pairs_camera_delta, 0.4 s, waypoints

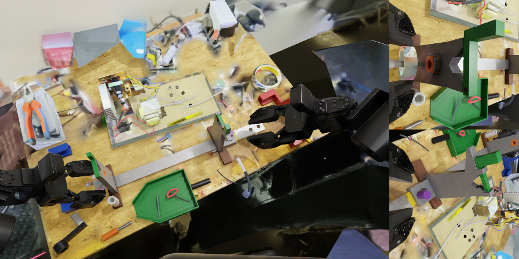R 161 2 801, -76 17 63, 13 -91 40, 41. L -260 145 773, 60 9 80, 38 85 -38, 50. Camera 823, 0 -41 -91

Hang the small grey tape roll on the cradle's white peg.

R: position x=+0 y=+0 z=+0 grip=-1 | L: position x=+0 y=+1 z=+2 rotation rx=+0.2 ry=-0.2 rz=-0.4 grip=+17
